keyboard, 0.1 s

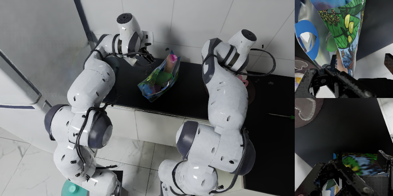R 332 791 640, -19 97 17, -66 1 -75, 64. L -14 761 748, 24 94 25, -68 -2 73, 83. Camera 1087, -1 85 53, 100 1 0

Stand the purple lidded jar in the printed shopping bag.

R> x1 L> a4 s1
